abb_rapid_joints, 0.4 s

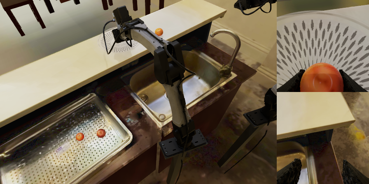R joints -7 92 106 -51 -7 -6, 446 -260 366, 81 3 -59, 4 -100 0, 51. L joints 14 118 116 -36 8 5, 568 348 264, 79 6 -61, 8 -100 1, 40. Camera -278 487 814, 62 -15 -77, -31 -95 -6
T_ROB_R: MoveAbsJ [-6.8,91.6,106.0,-50.7,-7.0,-5.6], vmax, fine, tool0;
T_ROB_R: g_MoveTo 51.4;
T_ROB_L: MoveAbsJ [13.8,117.8,115.9,-36.3,7.7,5.2], vmax, fine, tool0;
T_ROB_L: g_MoveTo 40.0;

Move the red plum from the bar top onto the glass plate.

T_ROB_R: g_MoveTo 51.2;
T_ROB_L: MoveAbsJ [13.6,119.7,116.5,-33.4,6.9,5.1], vmax, fine, tool0;
T_ROB_L: g_MoveTo 39.8;
